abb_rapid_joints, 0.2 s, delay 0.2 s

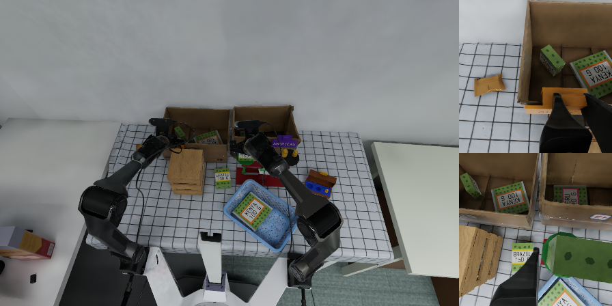R joints 40 96 -91 -18 60 33, 377 -83 250, 54 9 -84, 17 -99 0, 90. L joints -13 92 -66 23 28 -33, 436 235 178, 66 4 -75, 5 -100 -1, 26. Camera -155 -40 1026, 54 3 -84, 7 -100 2
T_ROB_R: MoveAbsJ [39.8,95.7,-90.7,-18.3,59.6,33.2], vmax, fine, tool0;
T_ROB_R: g_MoveTo 90.3;
T_ROB_L: MoveAbsJ [-12.8,92.3,-65.7,23.4,28.0,-33.2], vmax, fine, tool0;
T_ROB_L: g_MoveTo 25.7;

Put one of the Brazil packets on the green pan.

T_ROB_R: g_MoveTo 90.1;
T_ROB_L: MoveAbsJ [-12.9,92.7,-64.9,23.7,26.8,-33.9], vmax, fine, tool0;
T_ROB_L: g_MoveTo 0.0;
